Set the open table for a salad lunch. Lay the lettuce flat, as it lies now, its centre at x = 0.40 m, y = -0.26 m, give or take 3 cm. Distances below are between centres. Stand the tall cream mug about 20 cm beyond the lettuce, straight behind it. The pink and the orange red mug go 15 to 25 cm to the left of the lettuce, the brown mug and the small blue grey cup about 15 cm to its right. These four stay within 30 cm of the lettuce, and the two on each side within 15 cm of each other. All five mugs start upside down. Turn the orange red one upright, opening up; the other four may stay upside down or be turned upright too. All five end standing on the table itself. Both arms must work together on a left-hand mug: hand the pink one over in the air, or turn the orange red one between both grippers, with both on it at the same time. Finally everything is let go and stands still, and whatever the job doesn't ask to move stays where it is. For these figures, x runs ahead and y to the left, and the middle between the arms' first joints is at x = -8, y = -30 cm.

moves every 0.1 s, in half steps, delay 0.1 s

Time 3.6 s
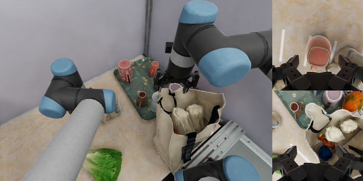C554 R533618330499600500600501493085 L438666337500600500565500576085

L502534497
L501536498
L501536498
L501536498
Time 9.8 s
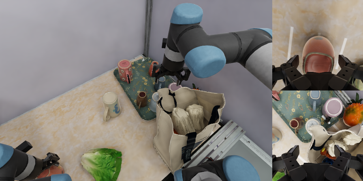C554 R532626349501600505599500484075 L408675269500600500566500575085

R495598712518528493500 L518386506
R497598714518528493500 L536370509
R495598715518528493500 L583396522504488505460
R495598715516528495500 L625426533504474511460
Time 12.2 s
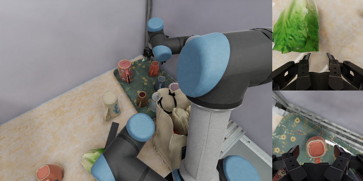C554 R530665423512597523588500452075 L485669289476597503519501598034

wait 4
R497506498500496500500 L497508500
R497514498500492500500 L494514501499502502500
R495520496500490500500 L492522501
R495522496500490500500 L489522502499502504500
R497528498500492500500 L489524502
R497532498 L489524502
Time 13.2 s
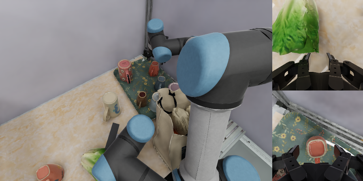C554 R530666422512597523589500455075 L484671289475597503519502598034

R498536499 L492526501
R498538499 L492526501
R500540497 L492526501
R500540497 L492526501
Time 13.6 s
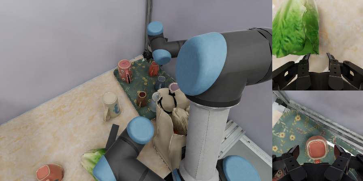C554 R530670422511596524590500456075 L483674289474596503520502598034

R500542497 L492526501
R500542497 L492526501
R500542497 L492526501
R500542497 L490526503
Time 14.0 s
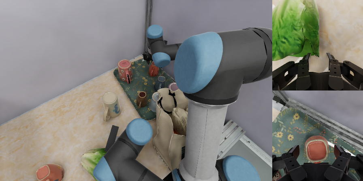C554 R530674422511596524590500456075 L482677289474596503520502598034

R500540497 L490526503
R500524497500500500460 L493516502500500500466
R498510499500500500460 L494508501500500500466
R498504499500500500460 L497502500500500500466
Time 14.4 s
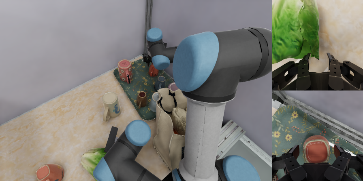C554 R530677422511596524590500456075 L482680290474596503520502598034

R498502499
R500502497498500499460 L500500500500500500481
R500502497498500499460 L500498500
R500502497498500499460 L500498500
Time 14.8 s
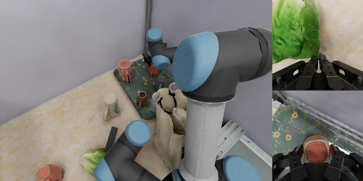C554 R530677422511596524590500456058 L481680290474596503520502598003

R498502499498500499460 L500498500
L500486500
L500472500
L499444502
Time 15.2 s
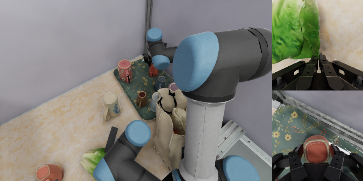C554 R530677422512597523590500456058 L481680289474596503520502598003

L499420502
L500416503
L500418503
L500440503
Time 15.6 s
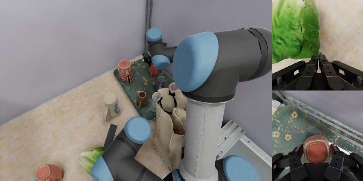C554 R530677422512597523590499456058 L481673289474596503520502598003

L502458501
L502474501
L502484501
L503490502
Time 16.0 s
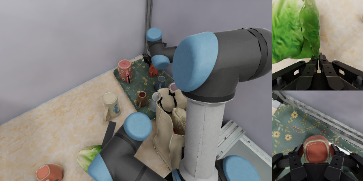C554 R530677422512597523590499456058 L481667289474596503520502598003

L502494504
L502496504
L502496501
L502498501
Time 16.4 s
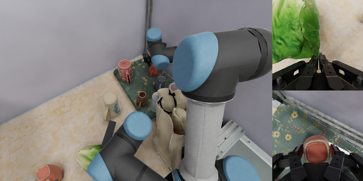C554 R530677422512597523590499456058 L481666290474596503520502598003

hold
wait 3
L488502516503504500497
L478502533503510500497
L451502573508522499497
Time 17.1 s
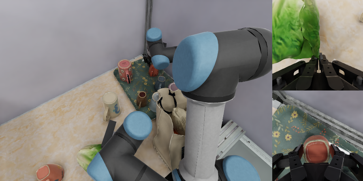C554 R530677422512597523590499456058 L481666290474596504520502598003

L428502608513532499497
L413514632518542499497
L403528645520546500497
L422550616516536499497
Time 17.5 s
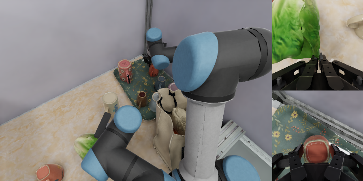C554 R530677422512597523590499456058 L474666301476596511531497595003

L440568585510526500497
L462570552507514500497
L477566528503508500497
L488550513
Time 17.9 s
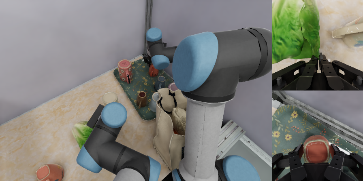C554 R530677422512597523590499456058 L467672313478596520543491590003

L492534504
L494522501
L497514498
L497512498
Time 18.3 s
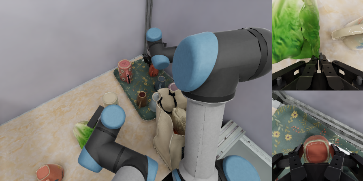C554 R530677422512597523590499456058 L466676314478595521544491589003

L498510496
L498508496
L498506496
hold
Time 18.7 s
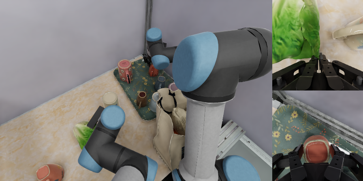C554 R530677422512597523590499456058 L465678314478595520544491589003

hold
hold
hold
hold
R500482497 L500498503502500501531
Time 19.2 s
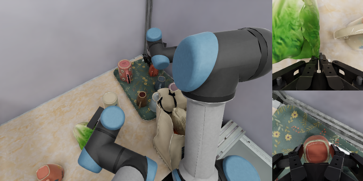C554 R530677422512597523590499456058 L465678314478596520544491589003

R500462497 L502496501502500501531
R489418484 L502496501500500500531
R477374473 L502496501500500500531
R456358452499494512490 L505476496500500500518
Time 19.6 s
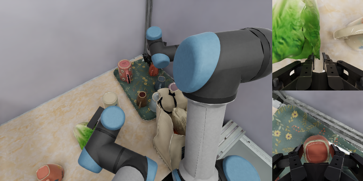C554 R529674421512597522590499456058 L465678314478595520544491589024

R437352434496486522490 L510458493
R419372415490472544490 L513422485
R408394402484460563490 L517394480
R389412381480452575490 L501372476514502491540
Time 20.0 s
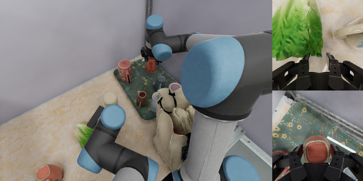C554 R523658414503598520592505461058 L466674313478595520544492589034

R378422363478448581490 L485358474527506480540
R366426349477446582490 L455358474553512462540
R359428341475446584490 L429360475574518443540
R357428337475448584490 L405360474593522432537
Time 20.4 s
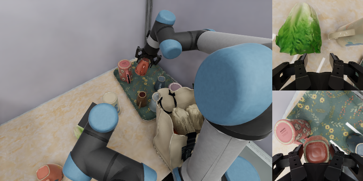C554 R508650399469595507592532479058 L465658310486594530545479587056

R356428334475448584490 L386356473604526423521
R356428334477448585490 L374350469611526420511
R356428334477448585490 L367346464614526420511
R356430334477448585490 L367346461614526423500
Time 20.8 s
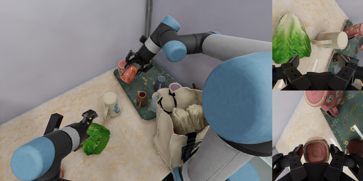C554 R490642379439578487579560493058 L452642309518575564537435566084

R356430334475448584490 L366350459610526425500
R357430333475450584490 L385372460596524437500
R357430333475450584490 L402396460581520448500
R358432336475450584490 L431434466555514466500
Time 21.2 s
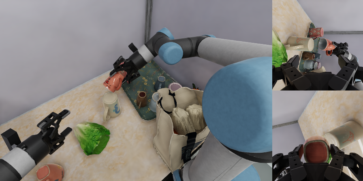C554 R473635358422551463555584501058 L438624306542531585515405527085

R361434341477452582490 L457464474533510479500
R393446379483464564490 L477484483517506490500
R399450388483466560490 L489494492508504496500
R423462416487476545490 L495498496
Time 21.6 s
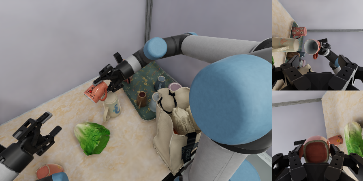C554 R457628340420521443525597500058 L431618303548510587505401509085

R421462412487474545490
R438468432491480536490
R440470436491480533490
R445472440492482531490
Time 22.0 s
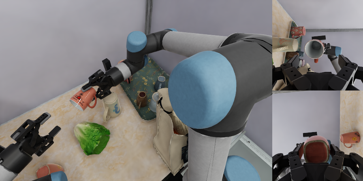C554 R448623329425503434507600496058 L431618302549509587505400508085

R458480456494486525490
R473486470495492516490
R485492484497496510490
R493496492
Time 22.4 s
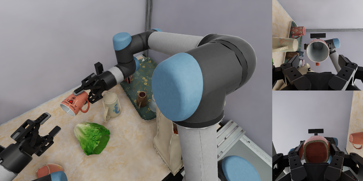C554 R443621323430493429498600492058 L431618302549509587505400508085

R497498498
hold
hold
hold
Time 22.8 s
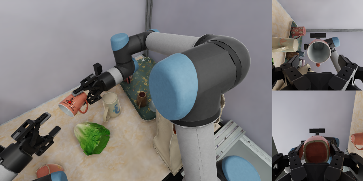C554 R442620323430491429496600492058 L431618302549509587505400508085

hold
hold
L511500516
L521502533
L535504553
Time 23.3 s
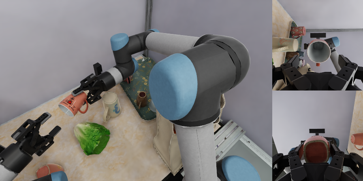C554 R442621323430491429495600492058 L431618303549509587505400508085

L545506570498500499500
L545506573
L543508574
L539508568
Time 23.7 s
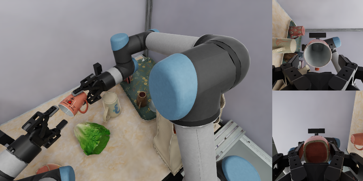C554 R442621323430491429496600492058 L436618310549509587505400508085

L535510563
L526508549
L518508533
L509506519498500499460
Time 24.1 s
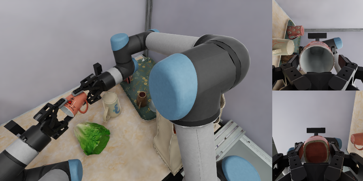C554 R442621323430491429496600492058 L440619316549509587505400508085

L503504510498500499460
L499504504498500499460
L498504503
L499504502501500498460
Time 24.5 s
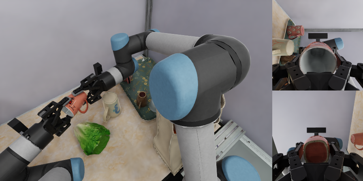C554 R442620323430491429496600492058 L441619318549510587504400509068

L497502500501500498460
L497502500501500498460
L499502502501500498460
hold
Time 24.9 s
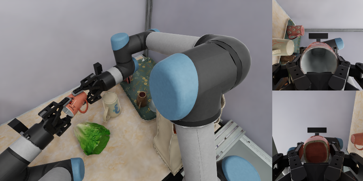C554 R442620323430491429496600492058 L441619318549509587504400508066

hold
hold
hold
hold
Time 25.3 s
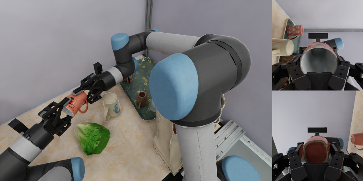C554 R442620323430491429496600492058 L441619318549508587503400508066

hold
R498502499500498500527
R498502499500498500527
R500502500500498500527
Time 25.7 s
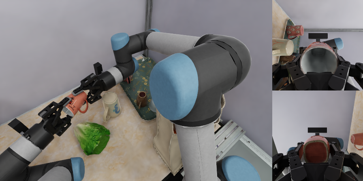C554 R442620323430491429496600492057 L441619318549508587503400508066

R500502500500498500527
R514504515500500500523
R527506530500500500509
R548508550 L489504484
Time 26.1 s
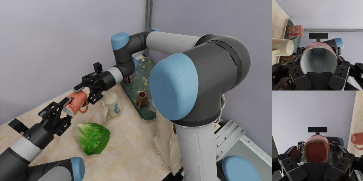C554 R443620323430491429496600492084 L441620318549509587503400508066

R565512567 L477504471
R587516591 L459520458483498510490
R605522610 L446534452467498518490
R596526603504512478500 L422562445443498530490
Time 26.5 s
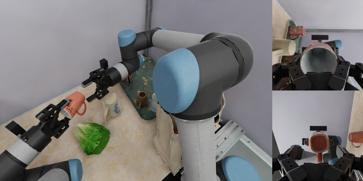C554 R450621331431491428495600493085 L438621316549511587504401511066

R582528591509524454500 L402588440424496539490
R559528566513532438500 L387606434410496545490
R538518546513536435500 L410588446428498537490
R525514533515540429500 L404596442422498539490
